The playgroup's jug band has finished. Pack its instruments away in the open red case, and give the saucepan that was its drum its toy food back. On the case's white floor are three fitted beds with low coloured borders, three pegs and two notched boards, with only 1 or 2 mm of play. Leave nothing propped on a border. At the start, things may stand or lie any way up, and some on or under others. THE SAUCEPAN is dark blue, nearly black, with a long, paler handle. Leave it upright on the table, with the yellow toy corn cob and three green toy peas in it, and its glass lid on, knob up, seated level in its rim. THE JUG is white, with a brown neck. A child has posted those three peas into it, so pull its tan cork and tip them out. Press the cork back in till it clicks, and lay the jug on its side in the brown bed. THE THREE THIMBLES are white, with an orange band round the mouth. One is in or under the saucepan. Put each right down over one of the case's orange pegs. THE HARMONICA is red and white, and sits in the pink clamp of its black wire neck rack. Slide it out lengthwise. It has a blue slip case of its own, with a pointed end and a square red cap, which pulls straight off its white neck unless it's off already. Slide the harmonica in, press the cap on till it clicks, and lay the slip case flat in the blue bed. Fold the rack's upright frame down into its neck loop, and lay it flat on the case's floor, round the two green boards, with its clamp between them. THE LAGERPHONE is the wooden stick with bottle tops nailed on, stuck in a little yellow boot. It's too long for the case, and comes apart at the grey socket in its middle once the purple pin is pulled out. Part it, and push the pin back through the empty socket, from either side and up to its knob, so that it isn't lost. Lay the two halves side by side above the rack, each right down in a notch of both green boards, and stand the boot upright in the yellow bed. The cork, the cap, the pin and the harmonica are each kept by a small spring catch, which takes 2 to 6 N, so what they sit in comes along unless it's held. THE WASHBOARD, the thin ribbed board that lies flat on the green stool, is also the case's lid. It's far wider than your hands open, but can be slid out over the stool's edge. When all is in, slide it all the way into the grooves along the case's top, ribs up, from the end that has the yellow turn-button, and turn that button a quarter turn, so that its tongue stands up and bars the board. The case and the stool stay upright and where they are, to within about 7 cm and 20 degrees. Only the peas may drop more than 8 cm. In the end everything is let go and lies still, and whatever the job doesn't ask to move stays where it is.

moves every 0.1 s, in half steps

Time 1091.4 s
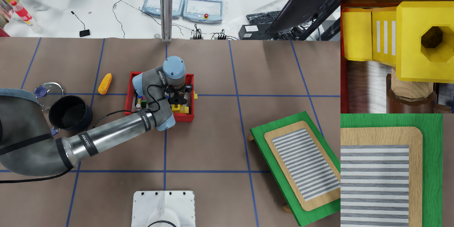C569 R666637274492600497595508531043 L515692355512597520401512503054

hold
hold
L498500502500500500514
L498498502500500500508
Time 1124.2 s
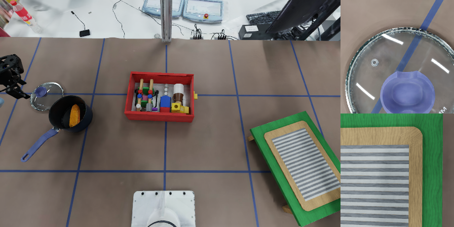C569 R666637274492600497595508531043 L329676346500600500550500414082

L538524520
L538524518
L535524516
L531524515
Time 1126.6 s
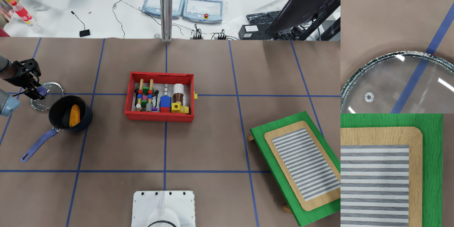C569 R666637274492600497595508531043 L337688350500600500550500414082

L504512497
L504512497
L504510497
L504508499
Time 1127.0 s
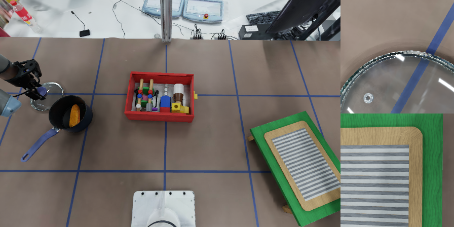C569 R666637274492600497595508531043 L337689350500600500550500414082

L502506500
L502506500
L502504498
hold
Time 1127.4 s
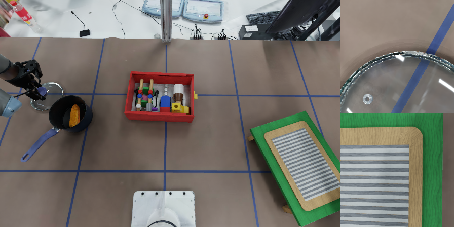C569 R666637274492600497595508531043 L337689350500600500550500414082

hold
hold
hold
L500498500500500500460
L500498500500500500460
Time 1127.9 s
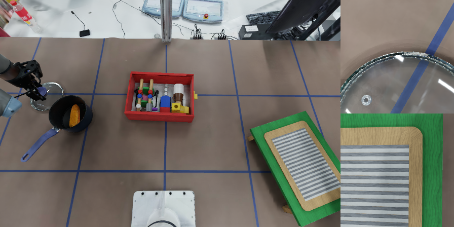C569 R666637274492600497595508531043 L337690350500600500550500414082

L500498500500500500460
hold
L500498500500500500460
L500500500500500500460
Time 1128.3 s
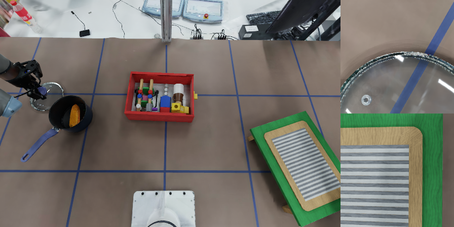C569 R666637274492600497595508531043 L337689350500600500550500414063

L500500500500500500460
L500488500500500500460
L500476500
L500464502
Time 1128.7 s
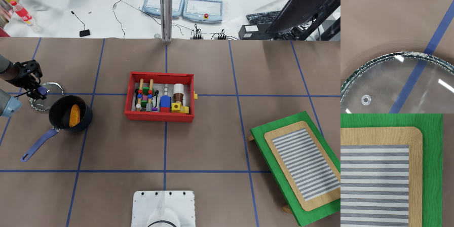C569 R666637274492600497595508531043 L338689350500600500550499414063

L498456502
L498452502
L498462502
L498472502
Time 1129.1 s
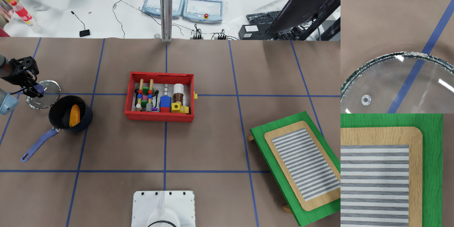C569 R666637274492600497595508531043 L338684350500600500550499414063

L498484502
L498490502
L498494500
L500496500
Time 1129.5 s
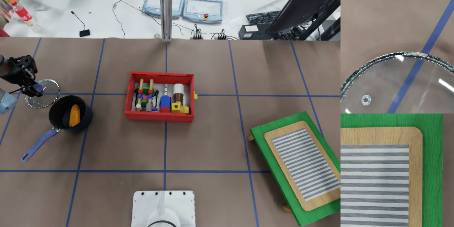C569 R666637274492600497595508531043 L337682350500600500550499414063

L500498500
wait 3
L509478496500504500490
L528424487500512500490
L546372472500520500490
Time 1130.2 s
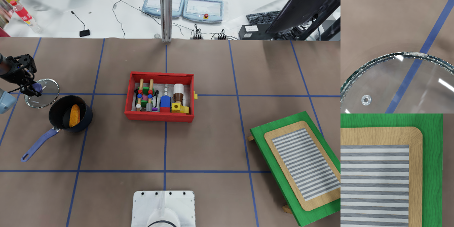C569 R666637274492600497595508531043 L339679350500600500549500413063

L550358463500522500490
L541386468500518500490
L526424475498512500490
L516458485498506500490
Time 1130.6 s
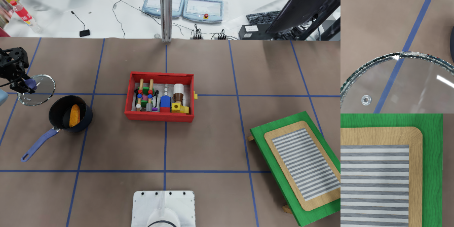C569 R666637274492600497595508531043 L344664346500600500542500409063

L507480493
L504490497
L502496498
hold
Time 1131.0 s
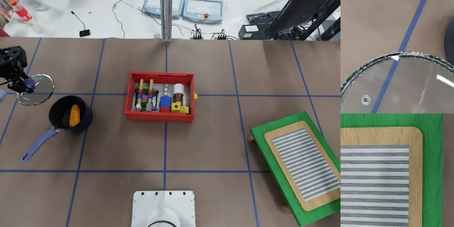C569 R666637274492600497595508531043 L344662345500600499541499409063

hold
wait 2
L516498487500508500490
L553490454500526500490
L599476407500548500490
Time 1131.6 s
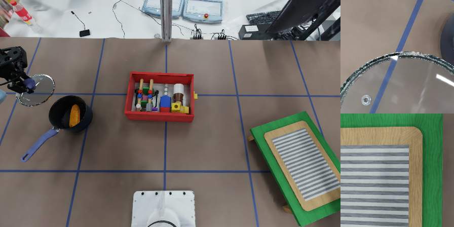C569 R666637274492600497595508531043 L345662345500600499540499408063

L636462364500568500490
L650450341500576500490
L631450355500568500490
L593462392500548500490
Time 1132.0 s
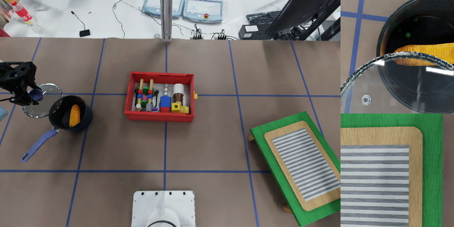C569 R666637274492600497595508531043 L363657327500600499511499401063

L557474431500530500490
L530486462500516500490
L513494481500508500490
L506498491
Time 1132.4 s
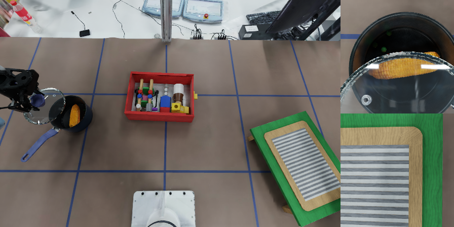C569 R666637274492600497595508531043 L368654321500600499501499400063

L503500495
hold
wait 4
L511502502
L523502502501498504490
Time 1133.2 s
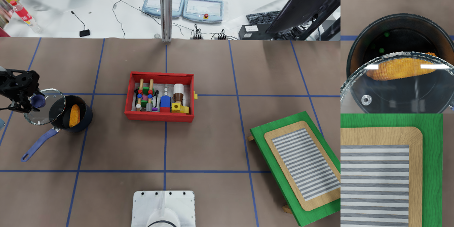C569 R666637274492600497595508531043 L369654321500600499500499400063

L533502502
L543500501501500506490
L547498500501500506490
L549500499499500506490
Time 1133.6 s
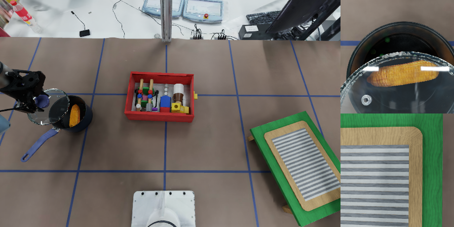C569 R666637274492600497595508531043 L373654321498600499501499400063

L549500501499500506490
L549502501499500506490
L551502501501500506490
L543502501
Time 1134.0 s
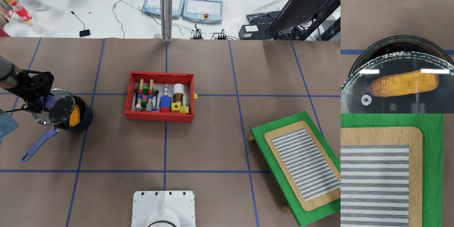C569 R666637274492600497595508531043 L378655321495600499501499400063

L533512500
L524524500
L518532501500500502490
L513540502
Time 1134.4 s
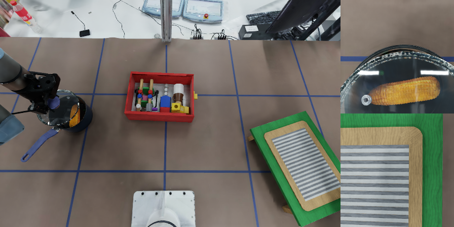C569 R666637274492600497595508531043 L382656321494600499501499400063

L508540501
L504540501
L502536502
L502530502
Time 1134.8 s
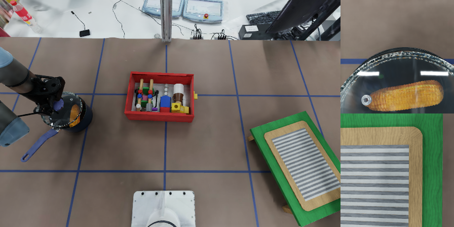C569 R666637274492600497595508531043 L383662321493600499501499400063

L500528500
L500526500
L500522500
L500520500
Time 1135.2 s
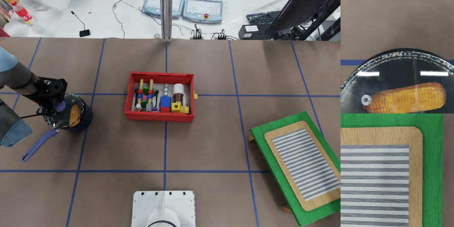C569 R666637274492600497595508531043 L383665321493600499501499400063

L498520500
L502514500
L506510501
L510506500
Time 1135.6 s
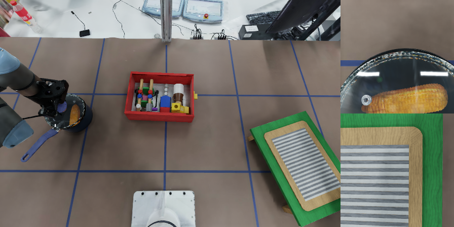C569 R666637274492600497595508531043 L383666321493600499501499400063

L512504500
L513502502
L510502500
L510500500
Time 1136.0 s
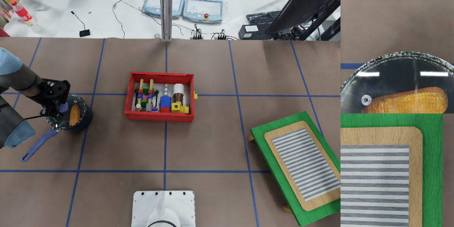C569 R666637274492600497595508531043 L384667321493600499501499400063

L508500501
L506502501
L504504501499500496490
L502504502
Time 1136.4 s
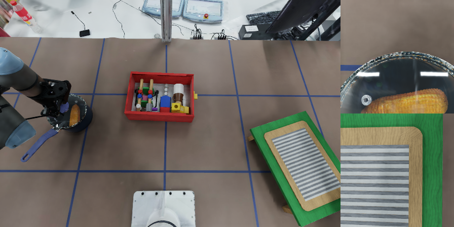C569 R666637274492600497595508531043 L385667321494600499501499400063

L502506502499500494490
L500506500501500492490
L496506501501500492490
L496504501501500494490
